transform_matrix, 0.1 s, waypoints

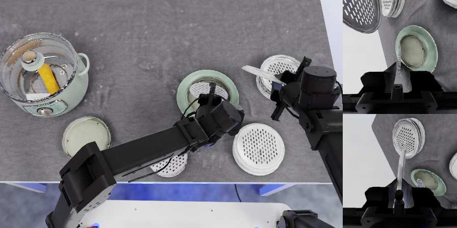R 380 -270 186, 77 14 -62, -63 34 -70, 9. L 362 -94 105, 81 -13 -58, -56 15 -82, 11. Camera -1 -3 884, 37 2 -93, 0 -100 -2
right matrix: -0.110 -0.626 0.772 0.380 -0.929 0.341 0.144 -0.270 -0.354 -0.701 -0.619 0.186; gripper: 0.009
left matrix: -0.192 -0.561 0.805 0.362 -0.980 0.145 -0.133 -0.094 -0.042 -0.815 -0.578 0.105; gripper: 0.011

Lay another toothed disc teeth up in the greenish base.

right matrix: -0.109 -0.627 0.771 0.380 -0.927 0.345 0.149 -0.270 -0.359 -0.698 -0.619 0.186; gripper: 0.000
left matrix: -0.091 -0.523 0.847 0.377 -0.996 0.065 -0.067 -0.104 -0.019 -0.850 -0.527 0.081; gripper: 0.000
